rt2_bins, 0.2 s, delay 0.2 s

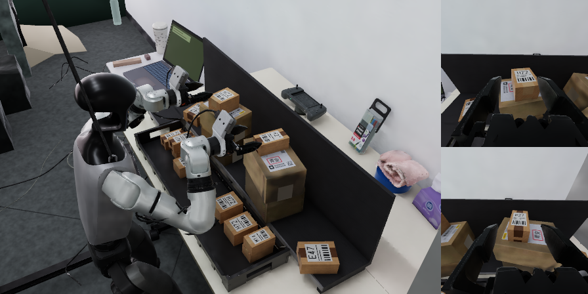R 360 -123 300, 100 0 -9, 0 -100 0, 71. L 351 141 304, 100 2 -7, 2 -100 1, 59. Camera -117 -874 994, 35 69 -64, 89 -46 -1

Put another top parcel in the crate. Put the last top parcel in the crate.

0 133 128 128 127 129 126 31 133 126 128 128 128 132 67
